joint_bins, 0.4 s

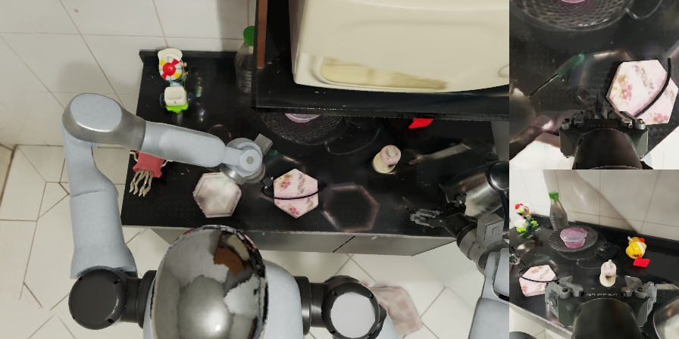R joints -142 49 111 121 53 -31 -50, 293 -469 244, 75 30 -59, 37 -93 0, 102. L joints 152 72 -90 -104 -150 23 -44, 369 -75 20, 10 -23 -97, -56 -82 14, 21. Camera -16 -47 1217, 34 1 -94, 4 -100 1

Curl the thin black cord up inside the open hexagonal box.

128 128 128 128 128 128 128 255 128 128 128 128 127 127 127 0
